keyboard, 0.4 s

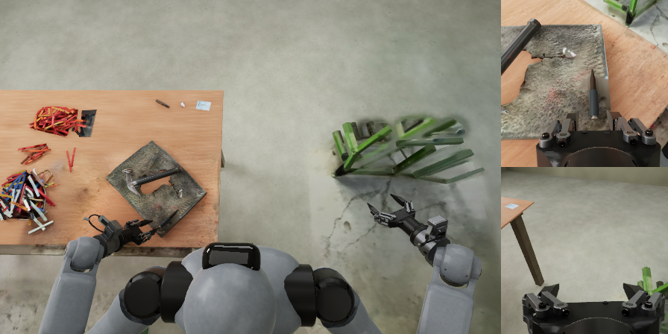R 423 953 253, -29 60 75, 94 3 35, 90. L -393 1111 195, 39 82 41, 72 0 -69, 41. Camera 1190, -2 93 37, 100 2 0

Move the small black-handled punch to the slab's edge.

L> d18 f22 w16 x1
